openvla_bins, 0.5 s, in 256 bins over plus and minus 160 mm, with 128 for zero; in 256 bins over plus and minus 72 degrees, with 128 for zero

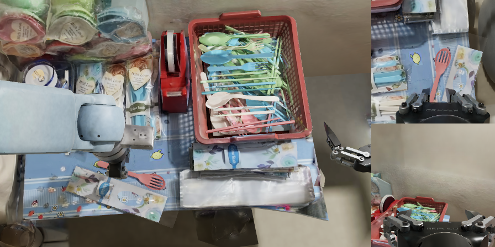R 313 -18 883, -31 -76 57, 95 -30 12, 104. L -135 101 1043, 5 35 94, -6 94 -34, 31. Camera 1078, 0 -34 -94

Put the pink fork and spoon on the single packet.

128 128 128 128 128 128 255 136 131 130 128 133 151 54
